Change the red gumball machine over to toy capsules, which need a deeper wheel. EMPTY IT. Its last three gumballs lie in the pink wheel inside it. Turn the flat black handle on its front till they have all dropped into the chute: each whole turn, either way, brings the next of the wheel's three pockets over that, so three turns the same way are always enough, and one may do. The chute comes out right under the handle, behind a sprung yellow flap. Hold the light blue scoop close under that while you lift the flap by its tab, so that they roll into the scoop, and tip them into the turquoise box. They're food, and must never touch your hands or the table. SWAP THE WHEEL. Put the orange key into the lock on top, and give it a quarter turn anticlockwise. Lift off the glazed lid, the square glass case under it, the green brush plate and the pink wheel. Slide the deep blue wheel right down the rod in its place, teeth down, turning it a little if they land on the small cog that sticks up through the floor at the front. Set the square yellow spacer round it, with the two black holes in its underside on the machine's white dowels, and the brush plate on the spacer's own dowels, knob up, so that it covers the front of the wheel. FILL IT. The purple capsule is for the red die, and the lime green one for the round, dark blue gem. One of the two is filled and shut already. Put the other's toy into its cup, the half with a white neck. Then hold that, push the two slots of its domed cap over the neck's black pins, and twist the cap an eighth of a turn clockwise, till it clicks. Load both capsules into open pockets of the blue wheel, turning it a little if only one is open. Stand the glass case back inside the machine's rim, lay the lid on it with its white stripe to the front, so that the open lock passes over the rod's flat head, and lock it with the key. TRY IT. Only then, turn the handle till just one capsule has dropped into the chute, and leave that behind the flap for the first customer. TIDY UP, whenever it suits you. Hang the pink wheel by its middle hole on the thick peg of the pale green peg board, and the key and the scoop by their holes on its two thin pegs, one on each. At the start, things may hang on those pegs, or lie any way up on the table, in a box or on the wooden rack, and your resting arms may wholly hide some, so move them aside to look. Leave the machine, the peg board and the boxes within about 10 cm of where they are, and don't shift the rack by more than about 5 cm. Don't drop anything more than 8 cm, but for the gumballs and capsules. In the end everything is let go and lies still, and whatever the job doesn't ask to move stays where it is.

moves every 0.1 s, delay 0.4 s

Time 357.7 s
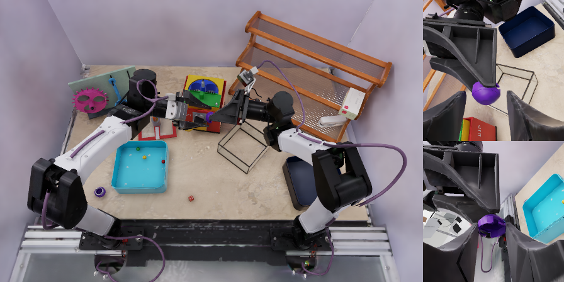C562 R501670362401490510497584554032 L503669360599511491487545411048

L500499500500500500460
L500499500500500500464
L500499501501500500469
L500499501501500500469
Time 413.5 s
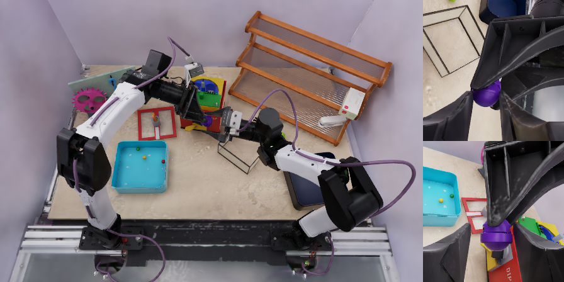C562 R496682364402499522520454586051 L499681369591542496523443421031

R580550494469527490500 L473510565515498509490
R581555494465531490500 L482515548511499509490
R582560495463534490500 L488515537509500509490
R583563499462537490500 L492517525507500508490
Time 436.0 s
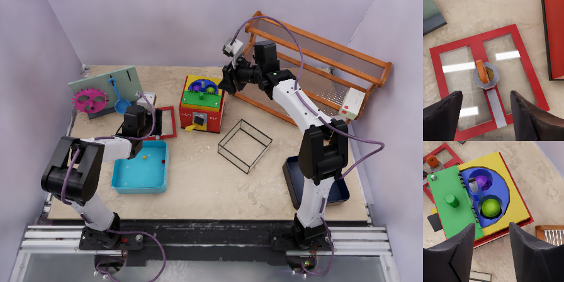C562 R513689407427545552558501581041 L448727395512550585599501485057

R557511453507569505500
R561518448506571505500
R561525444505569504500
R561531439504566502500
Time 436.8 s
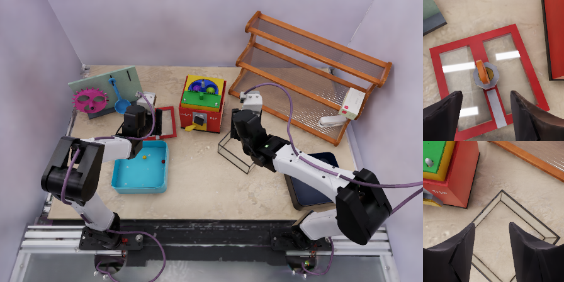C562 R531702372506547588600502492041 L448727395512550585599501485057

R527514479507530496500
R521513485507523496500
R519509490506515494500
R517506495505509492500
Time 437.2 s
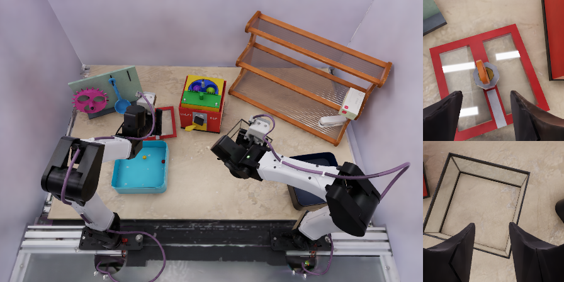C562 R539713358541550577588501452041 L448727395512550585599501485057

R514499499505505492500
R511495501505502493500
R509492502505501493500
R509491503504500492500
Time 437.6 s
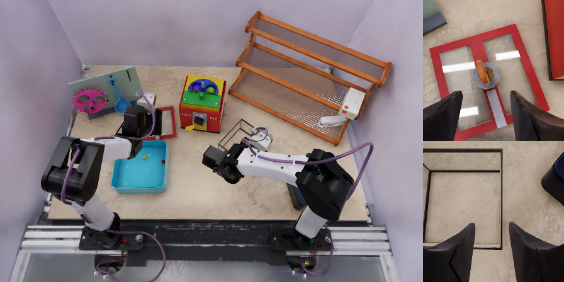C562 R542719354554549568578502437041 L448727395512550585599501485057

R509491503504499492500
R509491503503499491500
R508492503503499492500
R506494502502499494500
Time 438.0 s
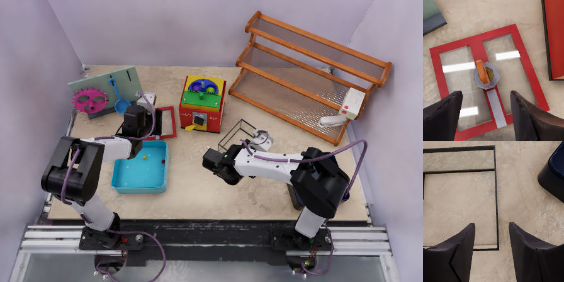C562 R542720353555549567576504435041 L448727395512550585599501485057

R503497501502500496500
R501498501
hold
hold
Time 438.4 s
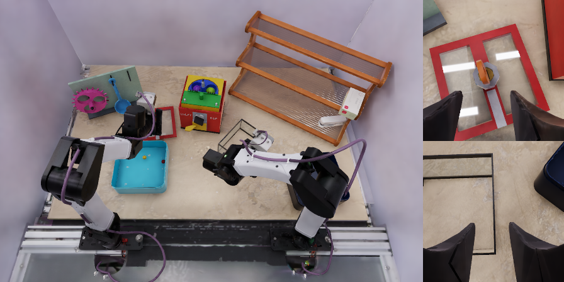C562 R544718354558544569577500436041 L448727395512550585599501485057

hold
hold
R504507506499500501485
R508513510500500501485
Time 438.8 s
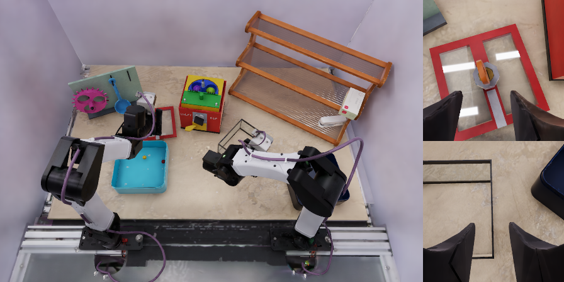C562 R545718354559542569577499436041 L448727395512550585599501485057

R509517513500499501490
R513518512
R510514512
R506510511
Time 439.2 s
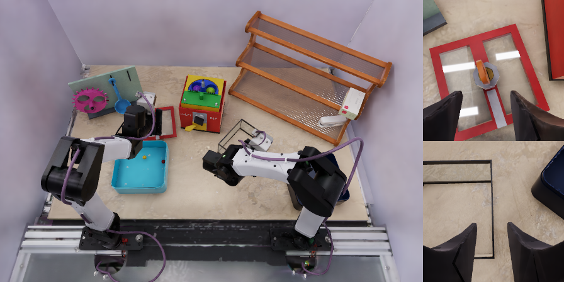C562 R544718355558542569577500436032 L448727395512550585599501485057

R505507510
R505506509
R507506508
R507506508
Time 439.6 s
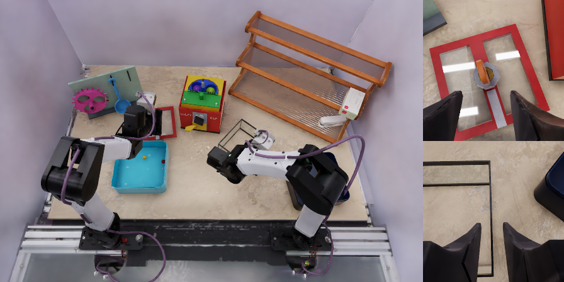C562 R548723358559543569576499435027 L448727395512550585599501485057

R507505506
R505503505
R504501503
R504500502
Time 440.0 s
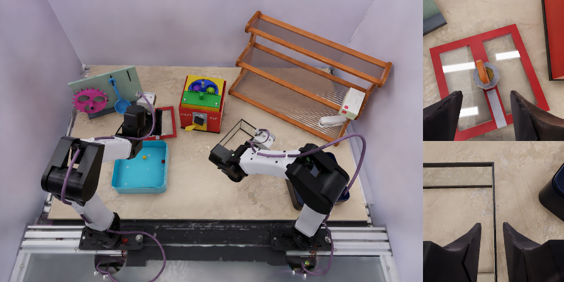C562 R549725360558543569577499436027 L448727395512550585599501485057

R504500501
R505500500
R504499500
R502499501
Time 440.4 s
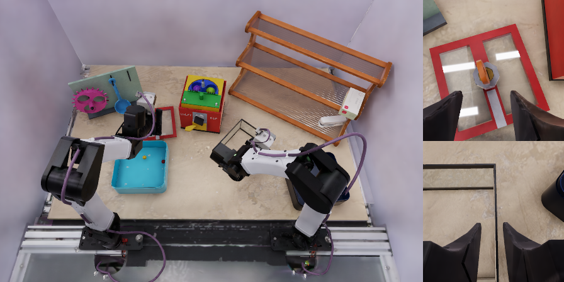C562 R549726361558543569577499436027 L448727395512550585599501485057

hold
hold
hold
hold
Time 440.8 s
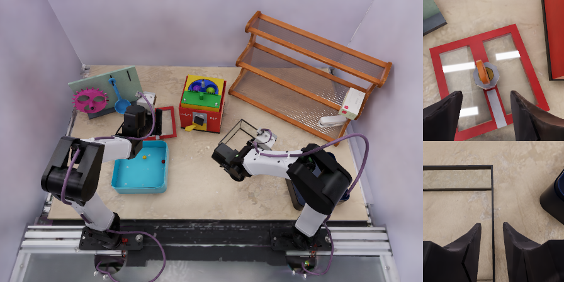C562 R550726361558543570577500436027 L448727395512550585599501485057

R501500499500500500473
R501500499500500500473
R501500499500500500484
hold
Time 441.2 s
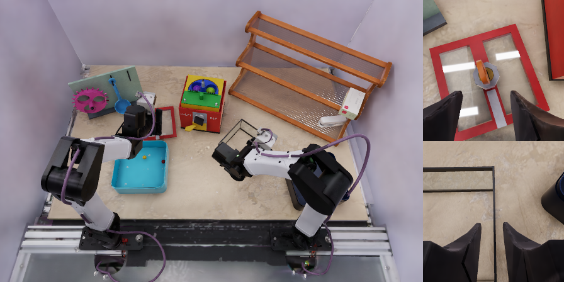C562 R550726361557543570577500436027 L448727395512550585599501485057

hold
hold
R504494497498500498498
R507487493496500496498
